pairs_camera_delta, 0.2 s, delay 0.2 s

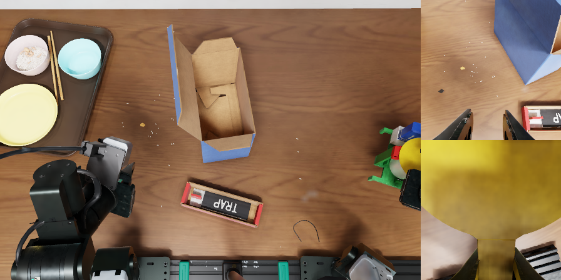R 407 110 720, 7 14 99, 94 33 -11, 20. L -156 48 656, 25 -46 85, 95 31 -11, 22. Camera 908, -1 -33 -94

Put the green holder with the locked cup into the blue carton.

R: position x=-92 y=-64 z=-43 rotation rx=+8.9 ry=-1.0 rz=-4.6 grip=-20 | L: position x=+0 y=+0 z=+0 grip=+1
